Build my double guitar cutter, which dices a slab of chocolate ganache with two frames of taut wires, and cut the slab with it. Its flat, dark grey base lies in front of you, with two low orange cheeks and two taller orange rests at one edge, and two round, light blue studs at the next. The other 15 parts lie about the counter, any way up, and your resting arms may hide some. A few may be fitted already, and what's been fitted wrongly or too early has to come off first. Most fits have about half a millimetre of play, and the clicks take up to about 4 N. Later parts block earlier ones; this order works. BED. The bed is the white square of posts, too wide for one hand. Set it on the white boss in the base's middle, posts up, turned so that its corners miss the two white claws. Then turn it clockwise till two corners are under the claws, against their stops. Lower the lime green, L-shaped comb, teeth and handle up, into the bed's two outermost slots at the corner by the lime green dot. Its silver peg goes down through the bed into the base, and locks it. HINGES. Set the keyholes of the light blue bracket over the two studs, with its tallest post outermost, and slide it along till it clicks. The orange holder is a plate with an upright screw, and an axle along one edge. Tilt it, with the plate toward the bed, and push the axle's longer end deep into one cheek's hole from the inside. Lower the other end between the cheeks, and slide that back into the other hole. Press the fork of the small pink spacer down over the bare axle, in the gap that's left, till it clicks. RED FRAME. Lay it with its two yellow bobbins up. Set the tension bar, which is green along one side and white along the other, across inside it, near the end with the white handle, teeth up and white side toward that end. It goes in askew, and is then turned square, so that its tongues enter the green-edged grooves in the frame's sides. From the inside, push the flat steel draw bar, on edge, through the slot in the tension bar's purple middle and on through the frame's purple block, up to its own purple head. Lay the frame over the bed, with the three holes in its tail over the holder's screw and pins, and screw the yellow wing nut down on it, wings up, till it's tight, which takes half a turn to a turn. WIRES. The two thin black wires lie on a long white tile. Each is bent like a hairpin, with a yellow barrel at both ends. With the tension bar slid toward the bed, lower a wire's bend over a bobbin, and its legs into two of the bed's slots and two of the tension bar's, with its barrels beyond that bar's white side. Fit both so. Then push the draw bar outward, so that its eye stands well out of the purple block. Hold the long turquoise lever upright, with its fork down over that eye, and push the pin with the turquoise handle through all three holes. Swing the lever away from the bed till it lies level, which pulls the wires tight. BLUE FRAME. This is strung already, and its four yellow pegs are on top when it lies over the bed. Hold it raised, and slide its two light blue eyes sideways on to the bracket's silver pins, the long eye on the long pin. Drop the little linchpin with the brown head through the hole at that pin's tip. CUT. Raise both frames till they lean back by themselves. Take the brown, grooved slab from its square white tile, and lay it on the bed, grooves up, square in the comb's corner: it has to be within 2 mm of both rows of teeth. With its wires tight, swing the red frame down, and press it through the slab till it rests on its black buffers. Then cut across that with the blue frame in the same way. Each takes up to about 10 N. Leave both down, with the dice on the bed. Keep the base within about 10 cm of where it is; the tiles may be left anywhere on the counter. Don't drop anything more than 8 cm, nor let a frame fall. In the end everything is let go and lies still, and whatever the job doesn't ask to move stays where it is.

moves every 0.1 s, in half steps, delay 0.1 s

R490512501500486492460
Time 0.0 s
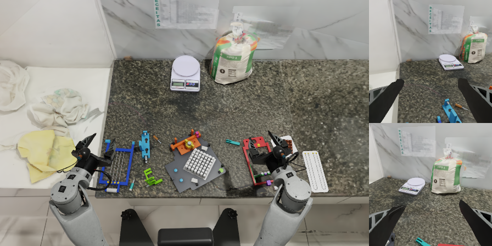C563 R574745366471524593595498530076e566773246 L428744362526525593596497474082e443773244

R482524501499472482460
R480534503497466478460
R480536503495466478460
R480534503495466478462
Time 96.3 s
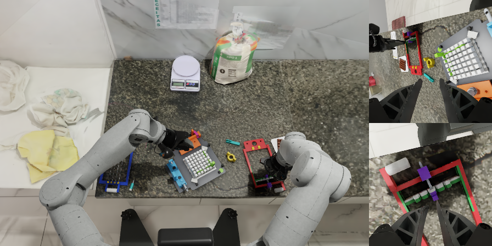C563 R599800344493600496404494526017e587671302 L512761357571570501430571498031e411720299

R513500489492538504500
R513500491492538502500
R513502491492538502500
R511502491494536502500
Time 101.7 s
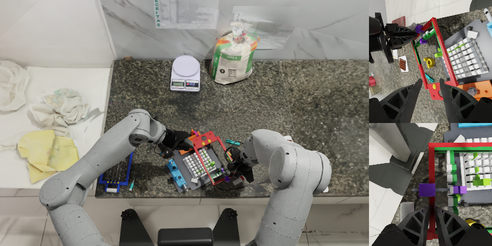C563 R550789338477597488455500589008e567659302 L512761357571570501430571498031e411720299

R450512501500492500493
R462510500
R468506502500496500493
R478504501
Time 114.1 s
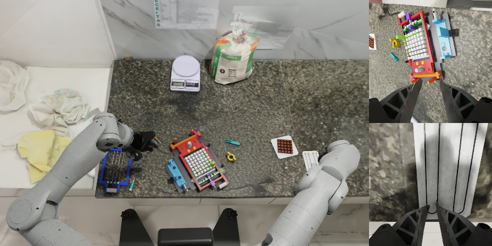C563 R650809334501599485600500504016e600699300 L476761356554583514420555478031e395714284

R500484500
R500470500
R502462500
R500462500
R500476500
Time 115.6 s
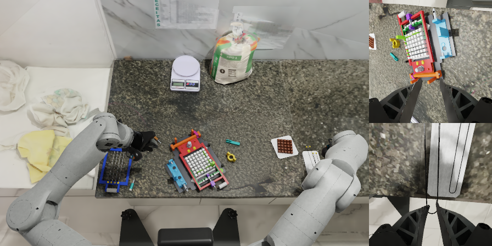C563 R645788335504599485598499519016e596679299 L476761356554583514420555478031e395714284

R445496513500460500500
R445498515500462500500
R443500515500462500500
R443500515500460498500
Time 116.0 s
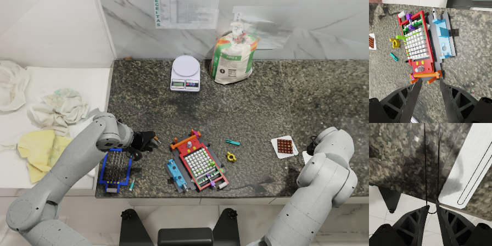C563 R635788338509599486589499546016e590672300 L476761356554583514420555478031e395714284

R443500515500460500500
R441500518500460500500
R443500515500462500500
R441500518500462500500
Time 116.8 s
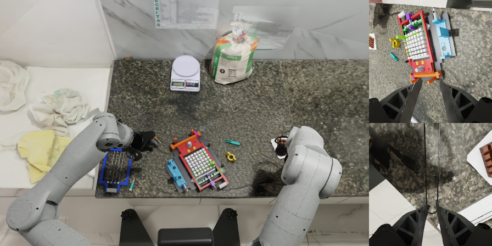C563 R613788344517598493550498587016e577664302 L476761356554583514420555478031e395714284

R443500517502460500500
R443500515500462500500
R443500515500462502500
R443500515500460504500
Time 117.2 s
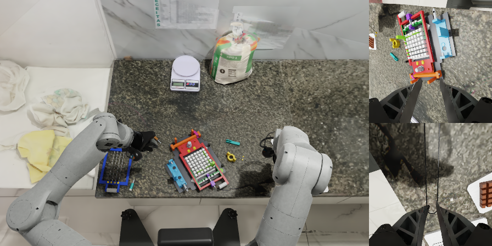C563 R602788347518598498524498597016e570661303 L476761356554583514420555478031e395714284

R445500515500460504500
R445500515502460504500
R445500515502462504500
R443500513500462504500
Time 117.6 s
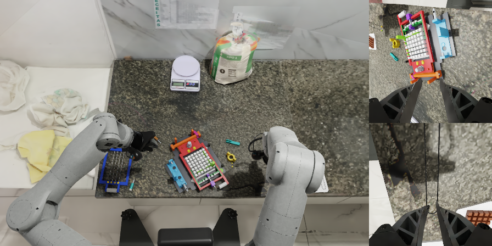C563 R592788350515599504495497600016e566659303 L476761356554583514420555478031e395714284

R443498515500460504500
R445500515502460504500
R445500515502462504500
R445500513500462504500
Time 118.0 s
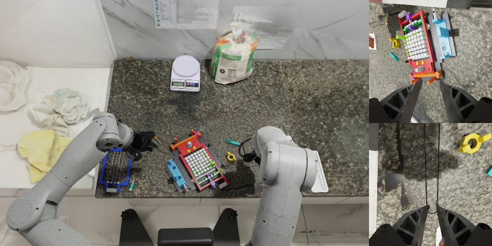C563 R581788353512599508467496594016e561658303 L476761356554583514420555478031e395714284

R443500515500460504500
R443500515500460504500
R445500513500462506500
R445500515502462506500
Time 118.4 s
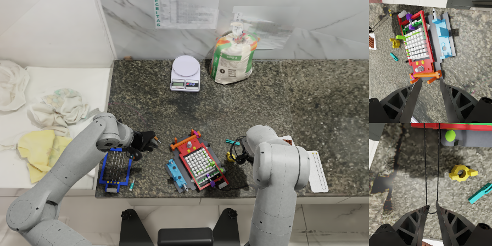C563 R570788355506599510442495581016e557658303 L476761356554583514420555478031e395714284

R445500517502462504500
R443500515500460502500
R443500515500460502500
R441500516502462502500
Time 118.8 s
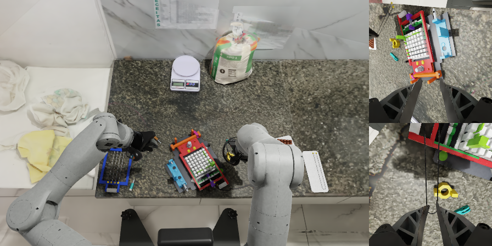C563 R560788358502599512421494562016e554658304 L476761356554583514420555478031e395714284

R441500518502462500500
R439500516502460500500
R439500518502460500500
R439500516502462498500
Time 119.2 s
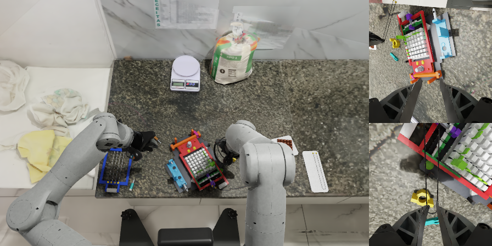C563 R549788361499599513407494537016e549659304 L476761356554583514420555478031e395714284

R439500518502462498500
R439502516502460500500
R439502516502460500500
R439500514502462498500
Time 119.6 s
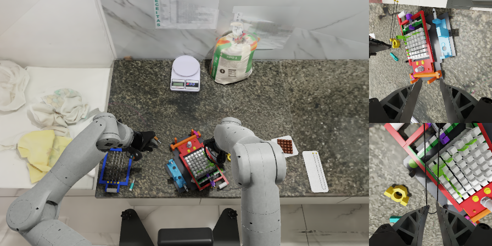C563 R538788364497599514401495509016e544661305 L476761356554583514420555478031e395714284

R437500516502462498500
R439500516502460498500
R439500516502460498500
R439500516502462498500
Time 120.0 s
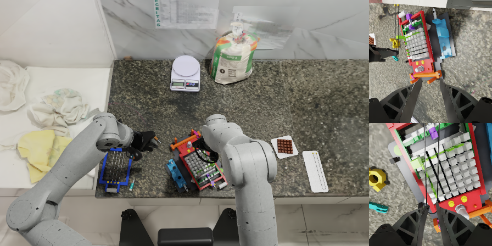C563 R526788367495599514402498480016e540664306 L476761356554583514420555478031e395714284

R437502516502462500500
R441502514502462500500
R462502508502478500500e507514510
R472514506500486500500e513518513
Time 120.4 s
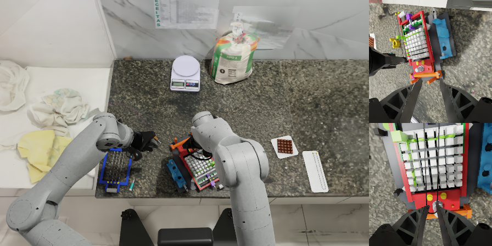C563 R516789370493599515409500458016e537667308 L476761356554583514420555478031e395714284

R476524505500488500500
R474524504500488500500
R480518503500490500500
R488516503
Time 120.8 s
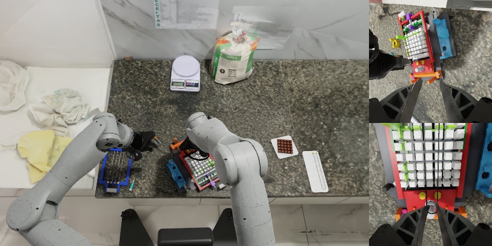C563 R513793371493599514413501451016e538671310 L476761356554583514420555478031e395714284

R494516500e515514511
R496514500e519512511
R496512498
R496512498
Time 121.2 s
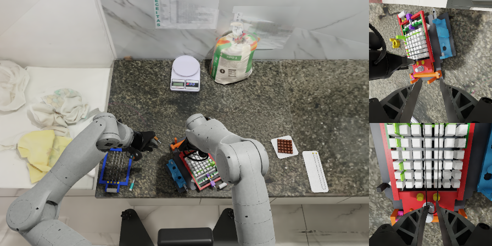C563 R512796371493599514413501450016e539673311 L476761356554583514420555478031e395714284

R498512502
R498510502
R498504502
hold
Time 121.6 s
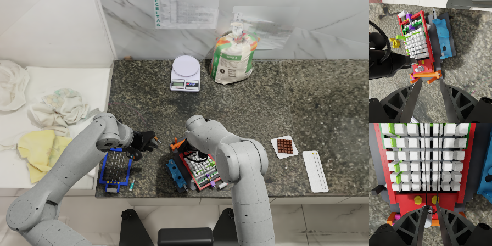C563 R512798371493599514413500450016e539675312 L476761356554583514420555478031e395714284

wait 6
R494502498
R488502495
R490510495
R496518496
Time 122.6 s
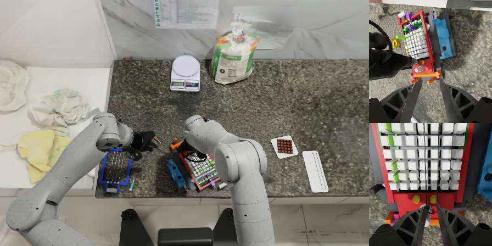C563 R511798371493599514413501450016e539676312 L476761356554583514420555478031e395714284

R500520498
R500516500e513516509
R500514502e514514507
R498512500
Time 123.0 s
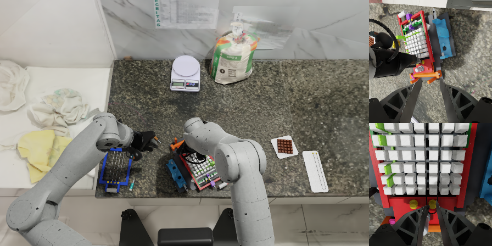C563 R510802371493599514413501450016e539678313 L476761356554583514420555478031e395714284

R500512500
R500512500
R500510502
R502506500
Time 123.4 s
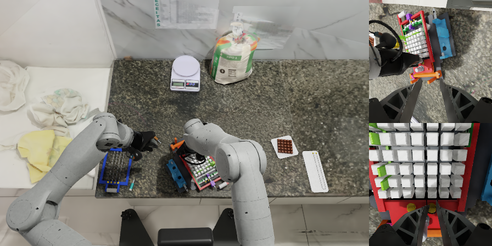C563 R510804370492599514413500450016e540680314 L476761356554583514420555478031e395714284

R502502500
hold
hold
R502500500500502502514
R502500500500502502505
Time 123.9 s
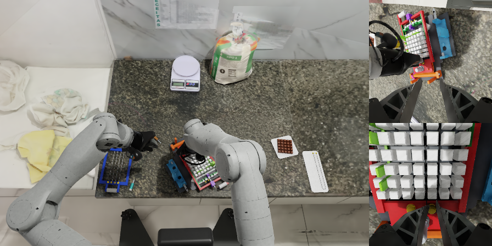C563 R510804371492599514413500450020e540680314 L476761356554583514420555478031e395714284

hold
hold
hold
hold
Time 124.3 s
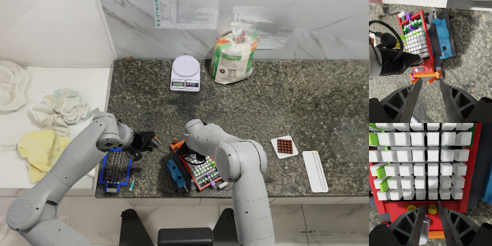C563 R510804370492599514413500451021e541678313 L476761356554583514420555478031e395714284

hold
R502466496500498500500
R504434492
R524438493506512504510
R543460489511526509510
R561484482513532511500
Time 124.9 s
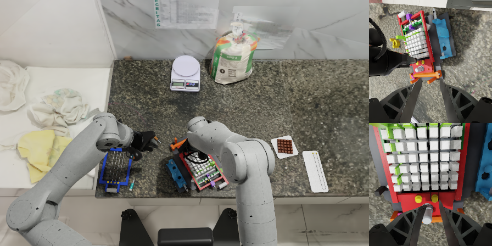C563 R515794369490598519409499458030e545670310 L476761356554583514420555478031e395714284

R565494484515534511495
R565500478513534511495
R565500480513534511500
R567500480513534511500
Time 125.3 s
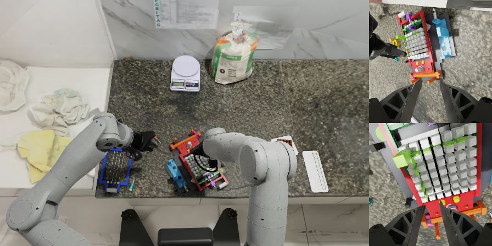C563 R528793367488594533402493482026e556664307 L476761356554583514420555478031e395714284

R567502480513534511500
R565502480513534511500
R565502480513534513500
R565502480513534513500
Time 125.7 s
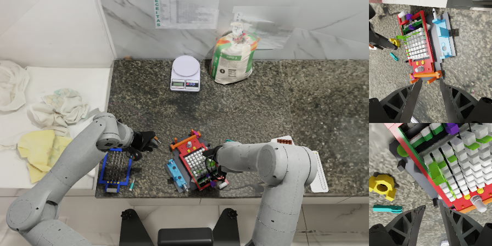C563 R541793364489588546401485505026e566663305 L476761356554583514420555478031e395714284

R563502480513536513500
R561502480511536511500
R563502480511534511500
R561502484511536511500
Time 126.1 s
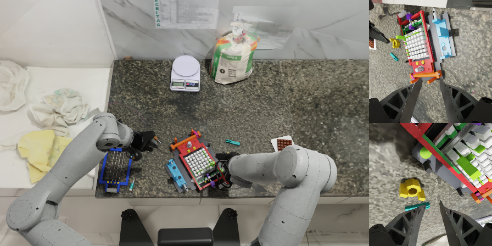C563 R554792361495582557407475528026e577664302 L476761356554583514420555478031e395714284

R563502482509538511500
R557502483505536512500
R559502482503538510500
R555500487502538508500
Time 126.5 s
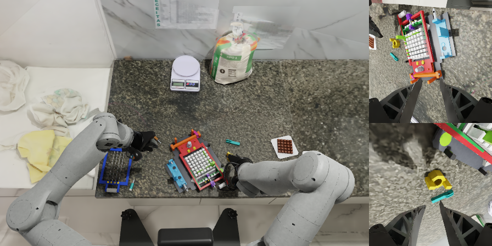C563 R567792358505579561421466551026e588667298 L476761356554583514420555478031e395714284

R555502485500538508500
R553500487500538508500
R553500487500538508500
R551500489501538510500
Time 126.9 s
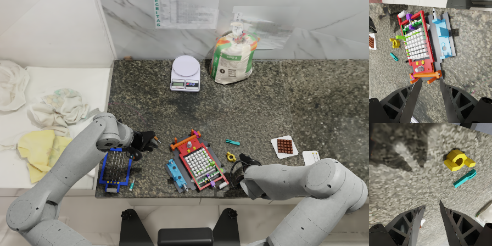C563 R579793355517580558440462571026e596669294 L476761356554583514420555478031e395714284

R553498489501540510500
R554496493500540508500
R554496493500538508500
R554498493500538508500
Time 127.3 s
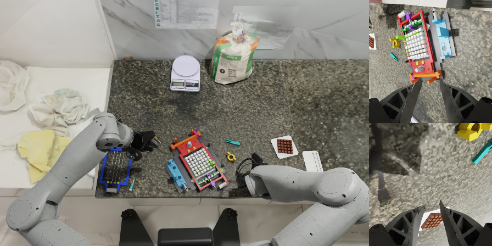C563 R590793352528582551465459585026e602672289 L476761356554583514420555478031e395714284

R556498493500538508500e517506483
R554496493502538508500e513504483
R558496493502538508500
R558500491500540508500
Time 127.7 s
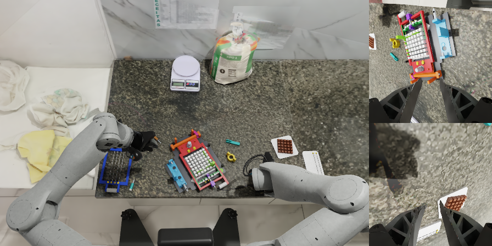C563 R601793349536584542492458590026e607674284 L476761356554583514420555478031e395714284

R558498491498540508500
R554496493501538510500
R556496495501538512500e505496488
R556498493499538512500e500492492
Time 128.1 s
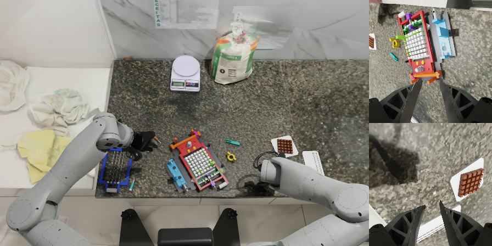C563 R613793346539588528525461588026e611676280 L476761356554583514420555478031e395714284

R560494494499536510500
R556498491499538514500
R556498491499538514500
R556498493499536514500e500496498
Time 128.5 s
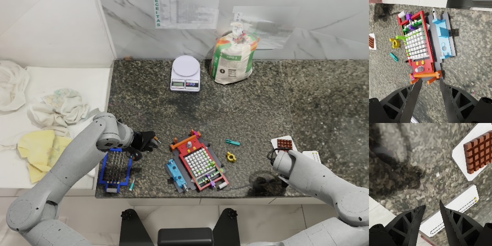C563 R624793343536592516552466579026e612676278 L476761356554583514420555478031e395714284

R558498493499536514500e496494504
R562496490499536512500
R558498491499538514500
R556500491497538516500
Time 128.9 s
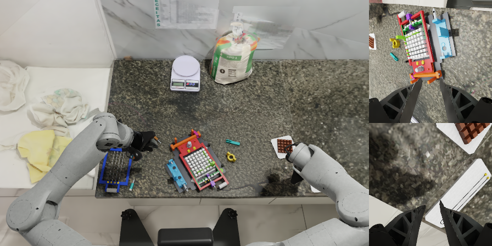C563 R633793341530595507572473564026e612677278 L476761356554583514420555478031e395714284

R558498493497536514500e497508514
R558498493499536514500e495508516
R559498488497536512500
R559498488497538512500
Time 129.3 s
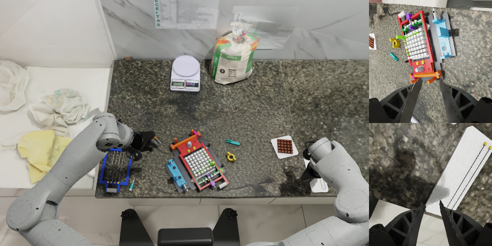C563 R644793338519598497589484544026e612680280 L476761356554583514420555478031e395714284

R558498491499538512500
R556500491499534512500
R550502491499530512500
R540502496498524508500
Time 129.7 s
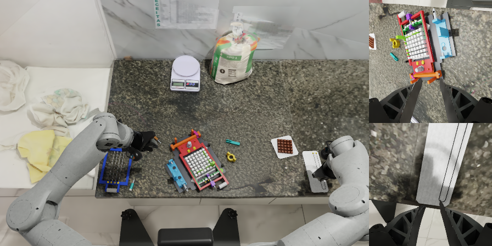C563 R653793336507599493598495520026e612686284 L476761356554583514420555478031e395714284

R528508498498516504500e490528527
R518514501498510502500
R518516497498506500500
R512514497500506502500
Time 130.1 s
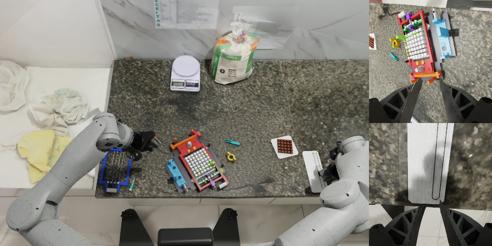C563 R658796335504600491599497511026e611692287 L476761356554583514420555478031e395714284

R508510502500506502500
R508508502500504502500
R506508502500504502500
R506508502500504502500
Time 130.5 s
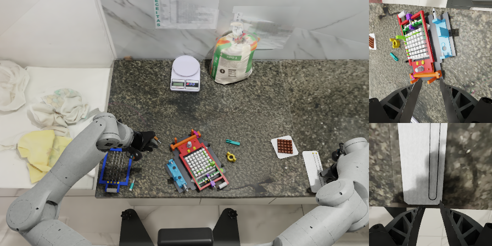C563 R659798335501600491600499507026e610696289 L476761356554583514420555478031e395714284

R504506504
R502504504
R500500504
R498500504
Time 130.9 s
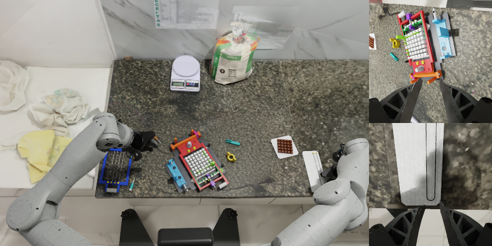C563 R660799335501600490600500506026e610698290 L476761356554583514420555478031e395714284

R498500504
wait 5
R500526498500504500500
R500554494
R501554488
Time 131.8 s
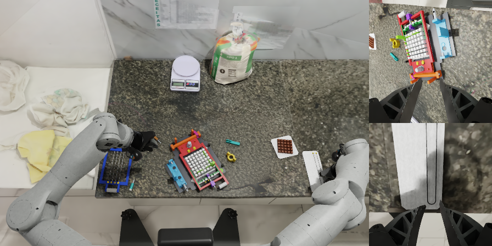C563 R660804335501600491600500504026e609701290 L476761356554583514420555478031e395714284

R502538492
R502520498
R502512498
R502506498
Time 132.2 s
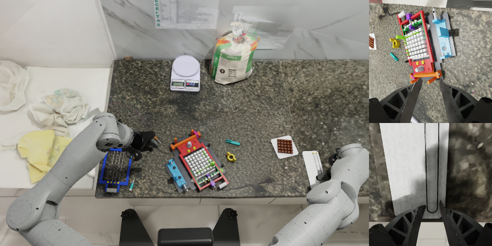C563 R660809334501600491600500504026e609706291 L476761356554583514420555478031e395714284

R498506498
R498504500500500502486
R498504500500500502486
R500504498500500500492
